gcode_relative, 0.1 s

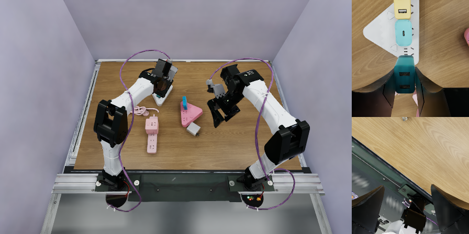R 235 -161 181, -7 35 -93, 54 -77 -33, 71. L 441 117 117, 56 -11 -82, -47 -86 -21, 25. Camera -155 34 940, 48 0 -88, 0 -100 0

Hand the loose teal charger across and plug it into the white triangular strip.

T1 G91 G1 X1.1 Y7.7 Z-11.4 A-0.8 B-2.1 C1.8 S79.4
T2 G91 G1 X1.1 Y0.5 Z-4.7 A0.0 B0.0 C0.0 S0.0
